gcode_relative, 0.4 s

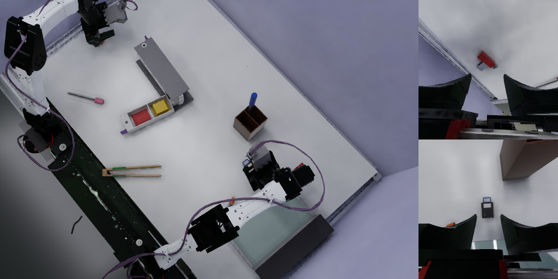R 451 -295 60, 8 71 -70, 99 -11 0, 58. L 349 468 49, 11 -6 -99, -42 -91 0, 79. Camera 199 -348 1356, 15 18 -97, 75 -66 0

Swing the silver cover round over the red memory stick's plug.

T1 G91 G1 X0.0 Y0.0 Z0.0 A0.0 B0.0 C0.0 S58.2
T2 G91 G1 X0.5 Y-0.4 Z-12.7 A-0.1 B0.2 C0.4 S80.2
